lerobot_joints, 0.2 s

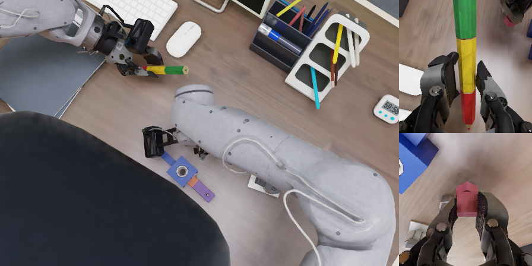R joints 6 -91 -35 -84 -26 -34 49, 317 42 65, -1 0 -100, 77 64 -1, 23. L joints 12 -25 20 -87 48 -37 21, 391 206 139, 17 -82 -55, -98 -20 0, 20. Camera 194 -44 967, 15 9 -98, 54 -84 0
{"right_j1.pos": 5.9, "right_j2.pos": -91.5, "right_j3.pos": -34.6, "right_j4.pos": -84.0, "right_j5.pos": -25.9, "right_j6.pos": -34.4, "right_j7.pos": 49.3, "right_grip.pos": 19, "left_j1.pos": 11.7, "left_j2.pos": -25.3, "left_j3.pos": 19.7, "left_j4.pos": -86.8, "left_j5.pos": 47.7, "left_j6.pos": -37.4, "left_j7.pos": 21.3, "left_grip.pos": 16}

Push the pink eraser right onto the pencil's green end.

{"right_j1.pos": 11.2, "right_j2.pos": -83.9, "right_j3.pos": -28.8, "right_j4.pos": -92.9, "right_j5.pos": -30.0, "right_j6.pos": -38.4, "right_j7.pos": 48.4, "right_grip.pos": 0, "left_j1.pos": 11.7, "left_j2.pos": -25.3, "left_j3.pos": 19.7, "left_j4.pos": -86.8, "left_j5.pos": 47.7, "left_j6.pos": -37.4, "left_j7.pos": 21.3, "left_grip.pos": 0}
